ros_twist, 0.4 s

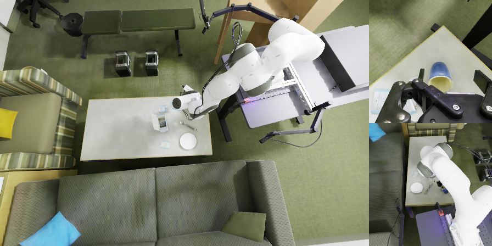R 452 -43 137, -45 -31 -84, -57 82 1, 87. Camera 652 426 1251, -7 -27 -96, -97 24 0

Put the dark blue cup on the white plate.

twist: {linear: {x: 0.000, y: 0.000, z: 0.000}, angular: {x: -0.01, y: 0.00, z: 0.00}}
gripper: {position: 0.087}
